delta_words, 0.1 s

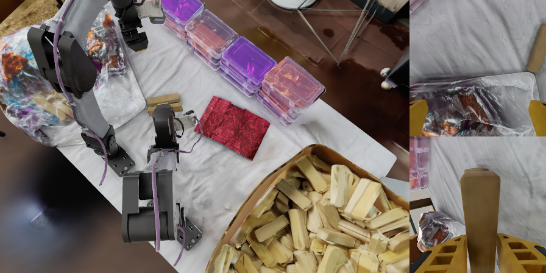R -137 839 322, -15 59 80, 9 81 -58, 24. L -211 692 523, 4 100 2, 30 1 -95, 93. Camera 893, 0 96 26, 100 0 0

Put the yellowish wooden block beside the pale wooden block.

R left 1 down 3 away 1 tipaway 0 close 10 L right 0
